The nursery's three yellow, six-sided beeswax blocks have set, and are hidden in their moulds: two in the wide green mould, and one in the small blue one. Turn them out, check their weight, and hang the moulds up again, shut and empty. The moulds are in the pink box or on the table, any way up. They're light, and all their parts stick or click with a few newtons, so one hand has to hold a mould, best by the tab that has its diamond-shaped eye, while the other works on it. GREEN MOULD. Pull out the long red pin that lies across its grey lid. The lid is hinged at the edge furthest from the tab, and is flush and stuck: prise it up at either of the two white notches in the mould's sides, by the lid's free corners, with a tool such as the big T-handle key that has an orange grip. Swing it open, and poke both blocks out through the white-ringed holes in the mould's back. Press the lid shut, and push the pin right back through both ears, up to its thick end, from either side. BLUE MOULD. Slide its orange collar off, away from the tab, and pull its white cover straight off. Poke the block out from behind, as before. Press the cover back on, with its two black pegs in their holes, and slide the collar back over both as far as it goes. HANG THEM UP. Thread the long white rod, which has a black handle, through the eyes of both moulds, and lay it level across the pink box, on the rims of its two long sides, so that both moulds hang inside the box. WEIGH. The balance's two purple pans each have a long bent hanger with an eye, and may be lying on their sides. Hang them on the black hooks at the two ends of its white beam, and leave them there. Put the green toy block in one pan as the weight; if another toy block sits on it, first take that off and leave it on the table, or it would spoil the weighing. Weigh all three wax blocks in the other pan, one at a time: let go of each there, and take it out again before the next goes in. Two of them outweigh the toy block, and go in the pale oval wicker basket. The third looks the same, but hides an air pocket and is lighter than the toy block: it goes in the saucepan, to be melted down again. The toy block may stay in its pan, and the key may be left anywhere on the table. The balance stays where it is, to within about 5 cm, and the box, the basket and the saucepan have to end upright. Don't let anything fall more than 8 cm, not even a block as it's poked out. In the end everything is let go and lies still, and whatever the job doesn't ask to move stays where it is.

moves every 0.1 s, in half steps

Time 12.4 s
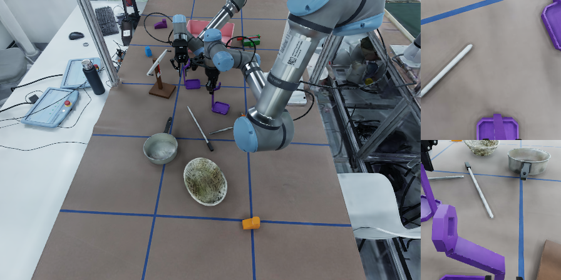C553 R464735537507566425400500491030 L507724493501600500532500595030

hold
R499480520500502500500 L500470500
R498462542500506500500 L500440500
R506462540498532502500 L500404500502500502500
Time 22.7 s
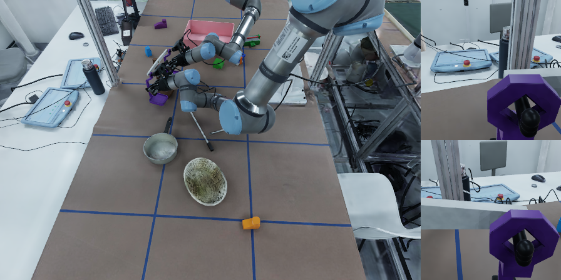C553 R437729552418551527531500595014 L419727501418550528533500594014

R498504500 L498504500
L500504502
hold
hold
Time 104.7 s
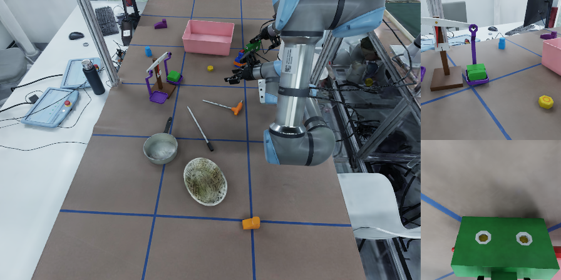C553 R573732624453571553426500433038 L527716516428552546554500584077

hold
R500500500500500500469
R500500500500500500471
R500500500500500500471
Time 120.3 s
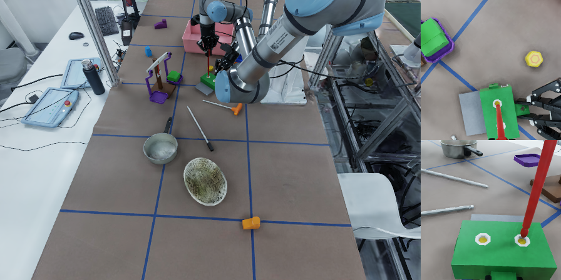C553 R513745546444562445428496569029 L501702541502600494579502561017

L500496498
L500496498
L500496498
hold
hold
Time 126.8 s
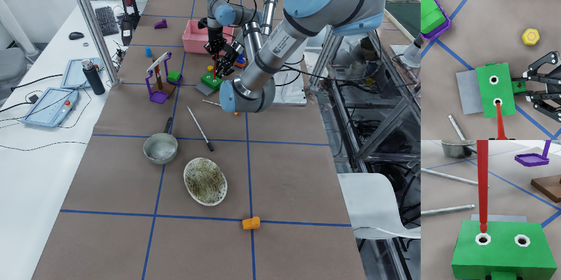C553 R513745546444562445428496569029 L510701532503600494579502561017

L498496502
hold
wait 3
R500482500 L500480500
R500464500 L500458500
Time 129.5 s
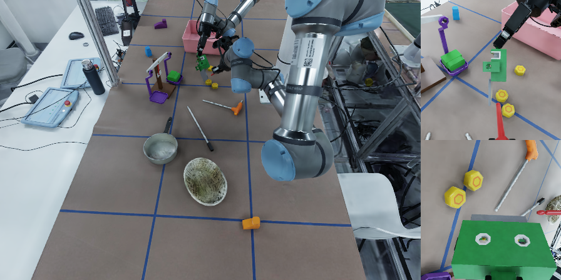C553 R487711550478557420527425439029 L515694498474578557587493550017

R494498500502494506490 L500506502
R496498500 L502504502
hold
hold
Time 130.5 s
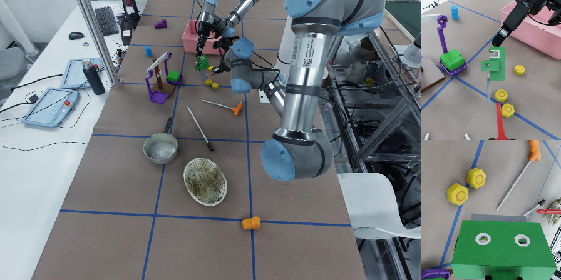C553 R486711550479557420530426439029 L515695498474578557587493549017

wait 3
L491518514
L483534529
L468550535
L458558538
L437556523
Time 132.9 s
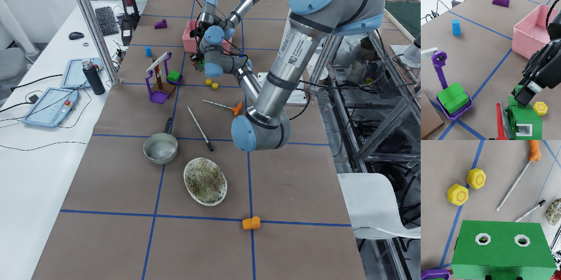C553 R487711550479557420530426439029 L488700528474578557587493549017

L531498525
L523498517
L515498511
L510498510
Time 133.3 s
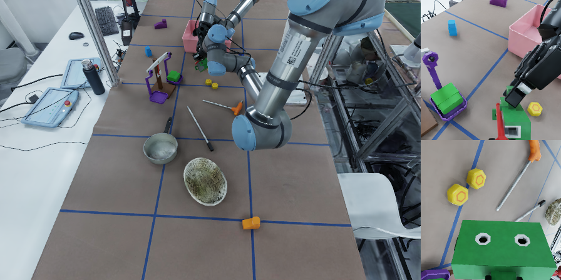C553 R487711550479557420530426439029 L492700531474578557587493549017

L504500506
L498494494
L491490484
L499468466
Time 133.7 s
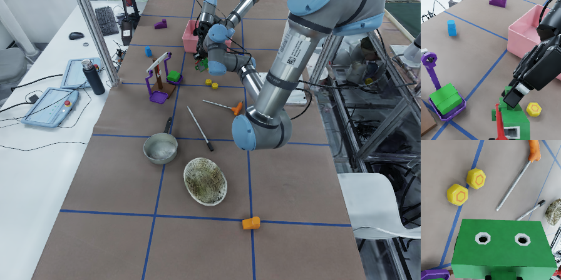C553 R487711550479557420530426440029 L492699531475578557587492549017

L506450446
L517428427
L526412415
L532402407
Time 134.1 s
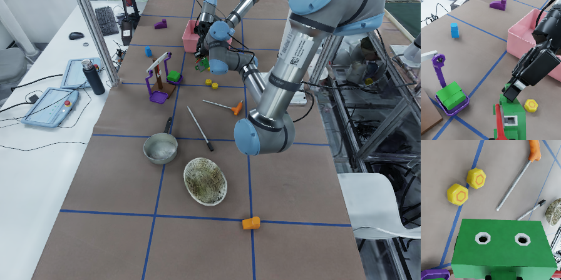C553 R486711550479557420530426439029 L494691524475578557587492549017

L536396402
L534402408
L532410415
L527446433
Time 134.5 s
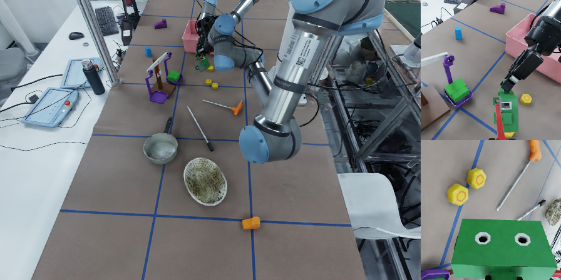C553 R486711550479557420530426439029 L499680513475578557587492549017

L524480449
L520512463
L519530471
L513530481
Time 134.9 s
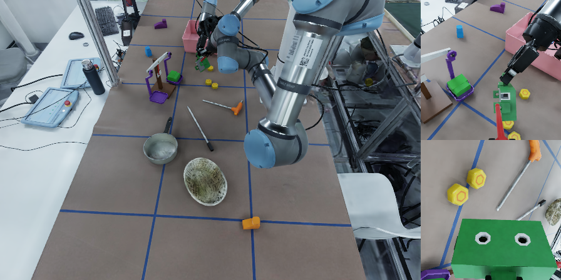C553 R486711550479557420530426439029 L502679509475578557587492549017

L509522486
L504514490
L500508494
L498506494
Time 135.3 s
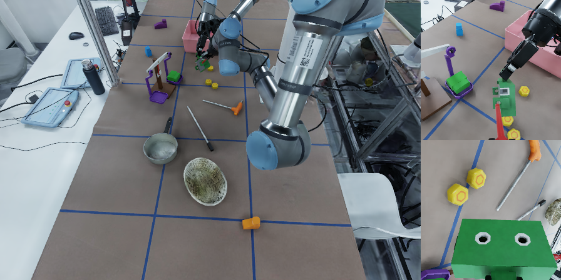C553 R486711550479557420530426439029 L503681508475578557587492549017

L498504496
L498504496
L498504496
hold
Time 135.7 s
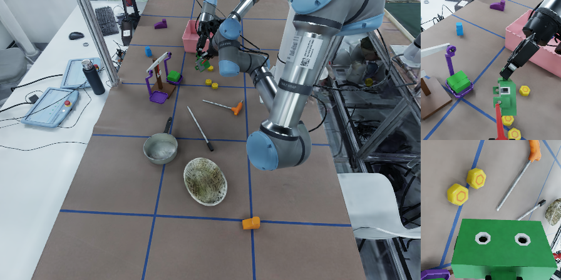C553 R486711550479557420530426439029 L503681507474578557587492549017

hold
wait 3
L502498506502496496490
L505500512504492494490
L505500512504494494490
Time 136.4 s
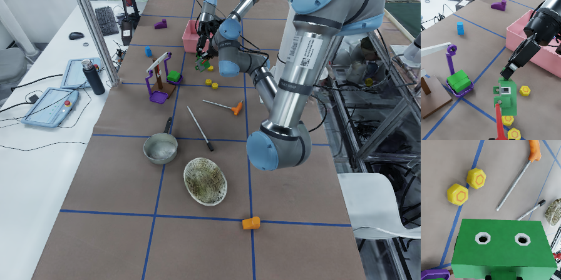C553 R487711550479557420530426439029 L502681507474578557586492550017

L504502510504494496490
L503508512
L499512514
L497516518
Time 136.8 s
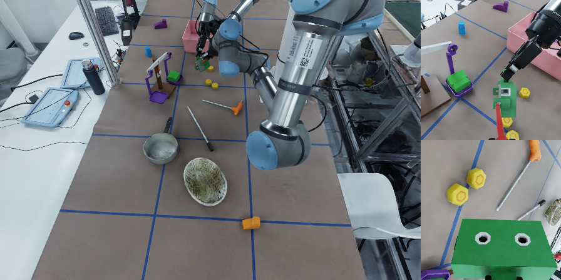C553 R487711550479557420530426439029 L502682508474578557585490552017

L495520520
L489534532
L484550545
L478562555
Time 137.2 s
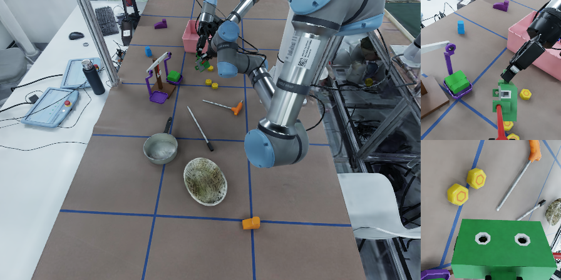C553 R486711550479557420530426439029 L501685511474578557585489552017

L475572563
L473576567
L473578569
L475574565
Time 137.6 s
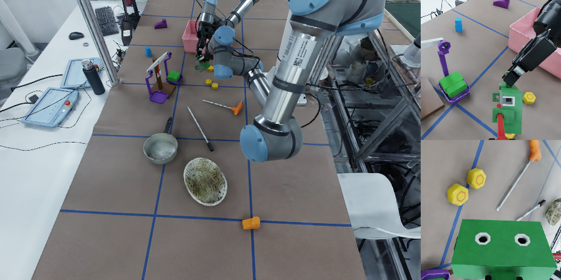C553 R486711550479557420530426439029 L498693518474578557585490552017

L477570561
L480558551
L484548543
L488538537
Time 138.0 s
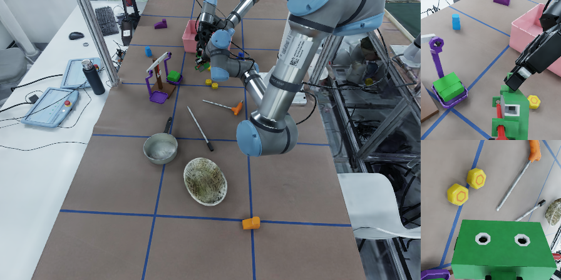C553 R487711550479557420530426439029 L495701525474578557585490552017

L489534532
L491530528
L491530528
L495522522
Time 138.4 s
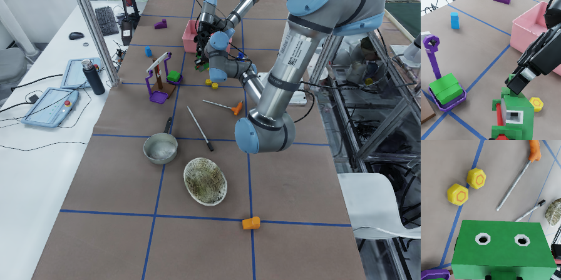C553 R487711550479557420530426439029 L493706529474578557585490552017

L497516516
L500508510
L502504506
L502502506
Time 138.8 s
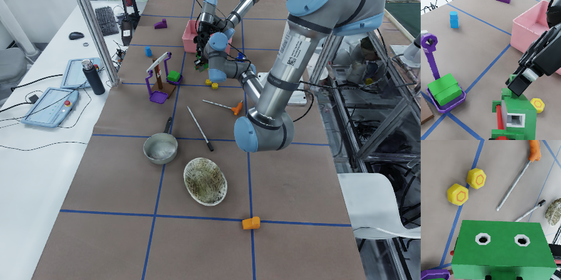C553 R487711550479557420530426439029 L493707530474578557585490552017

L502502504
L502500504
L502500504
L504500504
L504500504
L504500502
L502498502
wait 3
L502498502500502500515
L502498502500502500515
L502498502500502500515
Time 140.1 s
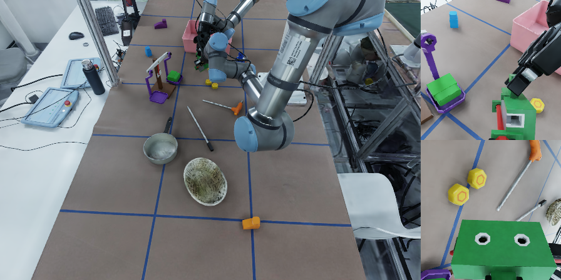C553 R486711550479557421529426439029 L493707530474578557585489552020

L502498502500500500515
L500498500500500500508
L500500500
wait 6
L507478486
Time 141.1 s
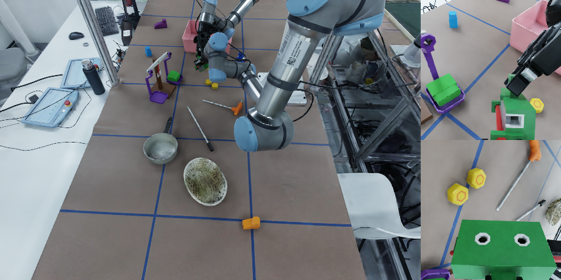C553 R486711550479557420530426439029 L493707530474578557585490552032

L515458469
L519452441
L522452415498502500500
R527500517507498526490 L521480381
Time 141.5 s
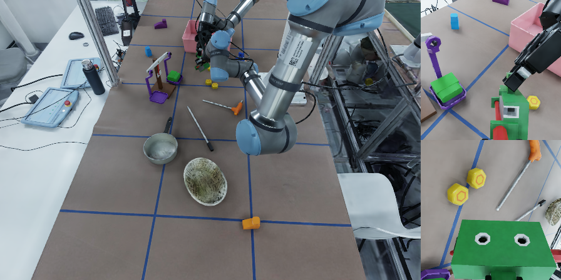C553 R487711550479557420530426439029 L495702525475578557585489552032

R552498534516498549490 L520508355496504502500
R583500566528494581490 L519534333494504502500
R606502591537490605490 L520548319494506502500
R614504625545478612490 L520556311494506502500
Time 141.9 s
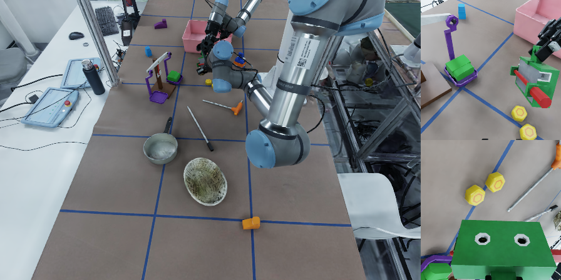C553 R493711555467556424546439436029 L497704509475579556586491551032

R613504651551468614490 L520560307494506502500
R586510674556452592490 L520562305494506504500
R560514692559440567490 L519564303494506504500
R527520701564430535490 L519564303492506504500
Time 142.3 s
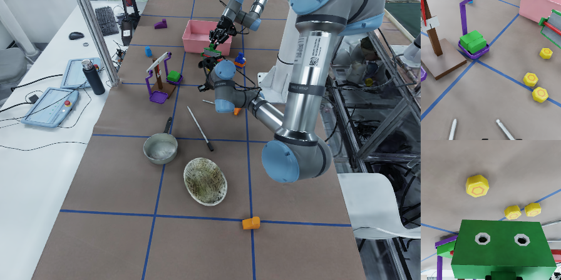C553 R506712576455555429577484439029 L500712483475580555587493549032

R501526706564426509490 L519566301492506504500
R480534677562432493490 L519566301492506502500
R470540647555438486490 L519566301492506502500
R468544583539456486490 L519566301494506502500
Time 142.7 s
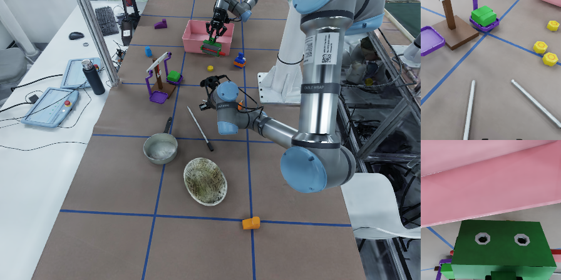C553 R505716597474572436592499462029 L502720460476581553588496546032

R467546525526472489490 L519566301494506502500
R474534499514486493490 L519566301494506504500
R481524489506494496490 L521566301494506504500
R490514492 L518558319494506502500
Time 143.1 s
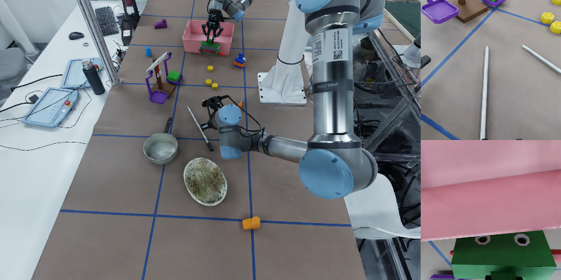C553 R502720598483578440595498470029 L504728437476582552590498544032

R494508498 L517552339494504502500
R496506502 L513536383496504502500
R496504504 L509524424
R496502504 L506514456
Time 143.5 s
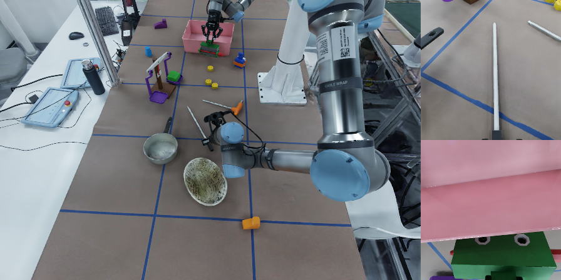C553 R502721598483578440595498470029 L506733422476583551590500543032

L503506476
L501504486
L502502492
L500500496
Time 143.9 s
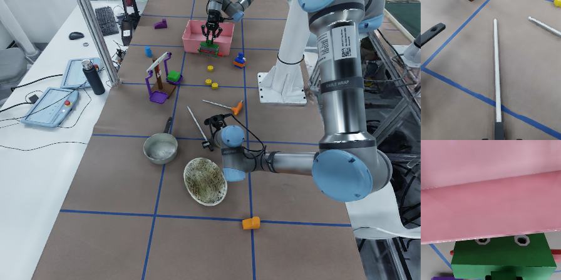C553 R501721598483578440595498470029 L506734419476583551591500542032

hold
hold
hold
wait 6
L496520510
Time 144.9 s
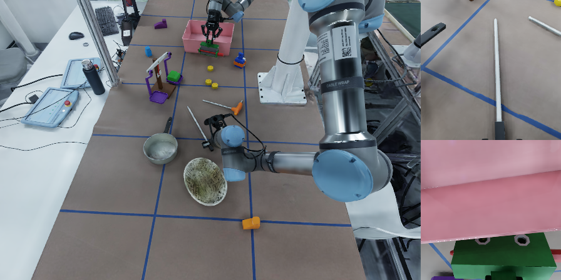C553 R501721598483578440595498470029 L506734419476583551591500542032

L493540520
L489560528
L485574535
L487572533
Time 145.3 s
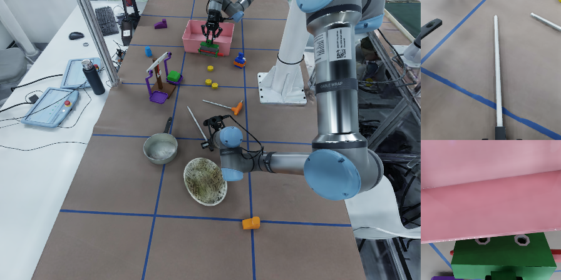C553 R501721598483578440595498470029 L505740422476583551591500543032

L489568526
L493560516
L496552510
L500538504
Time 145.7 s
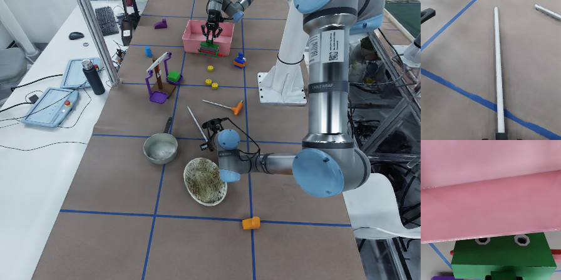C553 R501721598483578440595498470029 L504747425476583551591500543032

L500524502
L502514500500498500468
L502508500500498500468
L502504500500500500468
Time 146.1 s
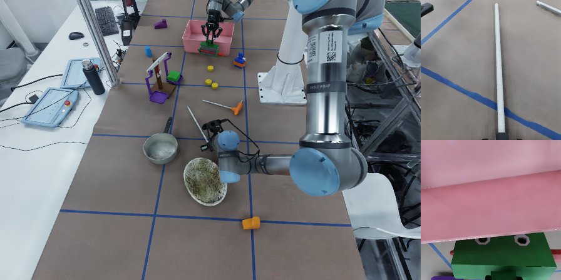C553 R501721598483578440595498470029 L504749425476583551590500543025

hold
L502502498500500500483
L500502498500500498485
L500502498498500498485
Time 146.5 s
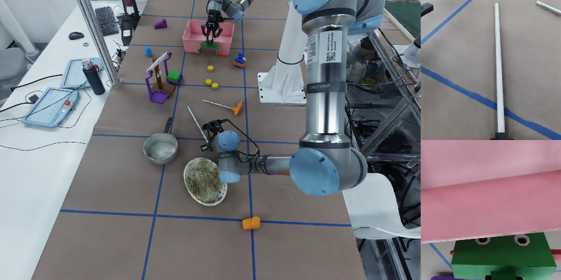C553 R501721598483578440595498470029 L504749425476582551590500543015

L500502498498500498485
hold
hold
hold
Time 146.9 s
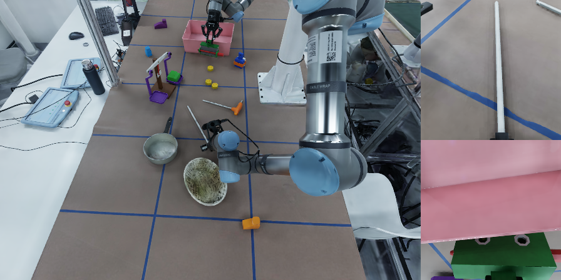C553 R501721598483578440595498470029 L504749425476583551590500543015

hold
L500476500
L498450502
L487438535500508500490
L475430565502516502490
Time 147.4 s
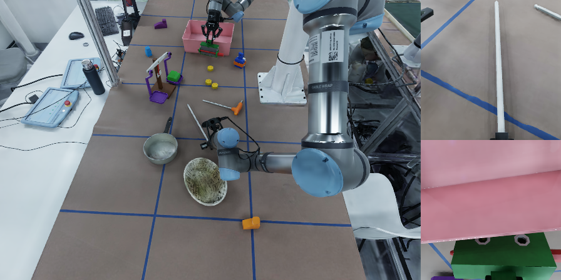C553 R501721598483578440595498470029 L503745427477583551591499542015

L461434610502528502490
L446436646502536502490
L437438673502542502490
L432440687502546500490
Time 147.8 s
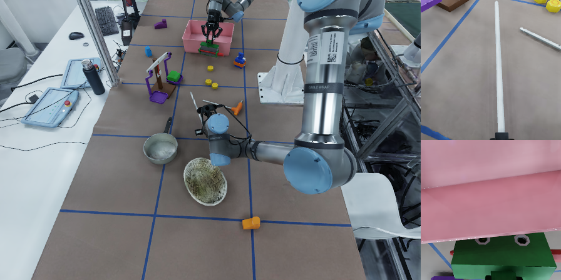C553 R501721598483578440595498470029 L498738442484583554596500529015

L430440693502548500490
L431440697502548500490
L428440695500548500490
L429440697500548502490
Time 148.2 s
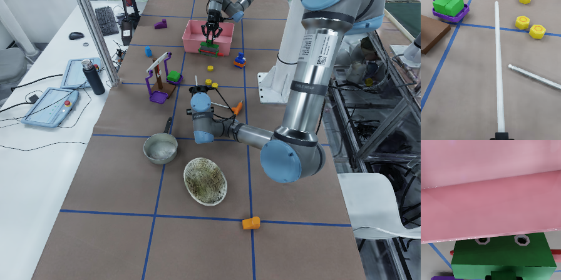C553 R501721598483578440595498470029 L490732466495583556600499509015

L429440697500548502490
L429440697502548502490
L429440697502548500490
L429440697502548500490
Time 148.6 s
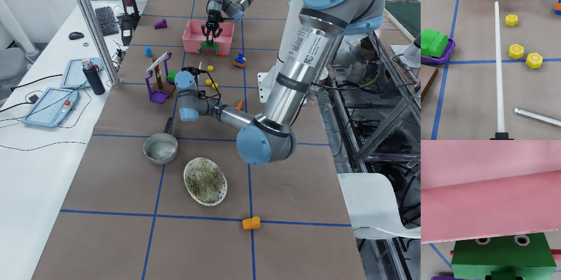C553 R501721598483578440595498470029 L482726490507582556599499489015

L434444691502546500490
L438446685502544500490
L461458658502532500490
L482468635500522500490
